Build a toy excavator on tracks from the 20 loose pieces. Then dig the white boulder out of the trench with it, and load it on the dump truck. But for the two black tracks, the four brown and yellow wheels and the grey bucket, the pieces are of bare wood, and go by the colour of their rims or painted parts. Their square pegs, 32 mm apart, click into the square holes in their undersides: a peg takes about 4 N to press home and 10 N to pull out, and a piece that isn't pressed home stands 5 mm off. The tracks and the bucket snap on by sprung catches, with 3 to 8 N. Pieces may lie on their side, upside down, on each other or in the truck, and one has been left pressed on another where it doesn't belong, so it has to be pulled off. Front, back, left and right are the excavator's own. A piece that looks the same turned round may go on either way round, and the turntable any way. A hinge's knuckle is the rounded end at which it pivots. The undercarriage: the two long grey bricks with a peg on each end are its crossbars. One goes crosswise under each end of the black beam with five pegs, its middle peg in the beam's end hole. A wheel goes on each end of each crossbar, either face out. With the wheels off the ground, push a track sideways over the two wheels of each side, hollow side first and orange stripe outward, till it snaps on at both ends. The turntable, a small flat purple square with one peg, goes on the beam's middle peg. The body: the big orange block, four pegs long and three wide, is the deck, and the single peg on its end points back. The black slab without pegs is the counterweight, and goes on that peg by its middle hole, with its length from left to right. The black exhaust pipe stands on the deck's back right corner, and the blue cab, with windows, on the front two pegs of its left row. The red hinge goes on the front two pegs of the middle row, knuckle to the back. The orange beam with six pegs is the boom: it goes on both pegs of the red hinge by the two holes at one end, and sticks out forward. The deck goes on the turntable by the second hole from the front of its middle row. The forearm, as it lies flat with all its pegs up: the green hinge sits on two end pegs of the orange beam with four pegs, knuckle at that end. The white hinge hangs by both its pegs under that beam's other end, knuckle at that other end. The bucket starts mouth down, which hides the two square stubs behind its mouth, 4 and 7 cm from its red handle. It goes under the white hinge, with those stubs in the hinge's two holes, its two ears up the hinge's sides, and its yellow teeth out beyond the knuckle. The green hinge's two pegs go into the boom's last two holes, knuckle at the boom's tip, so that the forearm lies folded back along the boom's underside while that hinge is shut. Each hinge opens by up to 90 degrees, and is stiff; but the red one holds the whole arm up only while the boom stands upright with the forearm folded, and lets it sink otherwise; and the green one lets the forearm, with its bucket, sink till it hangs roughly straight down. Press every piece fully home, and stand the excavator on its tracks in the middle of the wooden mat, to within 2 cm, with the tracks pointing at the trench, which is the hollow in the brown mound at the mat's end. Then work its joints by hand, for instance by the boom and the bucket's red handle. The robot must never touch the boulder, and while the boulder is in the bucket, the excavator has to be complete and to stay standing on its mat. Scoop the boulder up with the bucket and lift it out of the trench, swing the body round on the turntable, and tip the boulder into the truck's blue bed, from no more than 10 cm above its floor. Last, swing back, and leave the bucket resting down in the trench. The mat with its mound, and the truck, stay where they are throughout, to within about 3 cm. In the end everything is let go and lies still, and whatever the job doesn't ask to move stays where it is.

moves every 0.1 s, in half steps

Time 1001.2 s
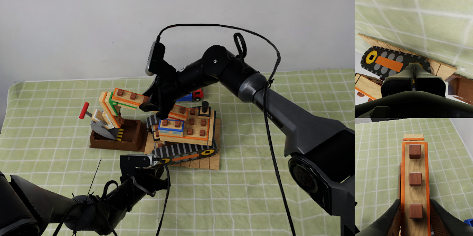C557 R473634348423563509513502599031 L480672320546558567412540525000

R499494498 L490500516
R499494498 L486500518
R499496498 L484500518
R499496498 L484498518
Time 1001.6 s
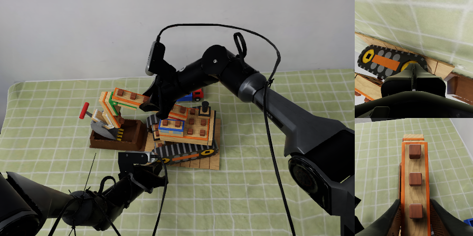C557 R473634348423564509512501599031 L479672322547558567412540527000

R499496498 L482498522
R499496498 L482498519
R499496498 L483498521
R499496498 L482500522
